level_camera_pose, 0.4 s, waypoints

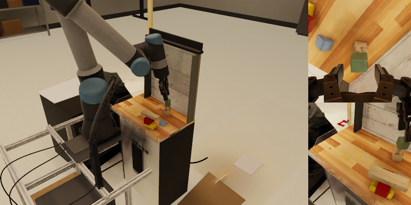R 62 597 1061, 22 97 -4, 15 1 99, 48. Camera 713, 0 52 86, 100 0 0
R516649515522597496515501599048

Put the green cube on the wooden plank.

R517657515522597496516501599048
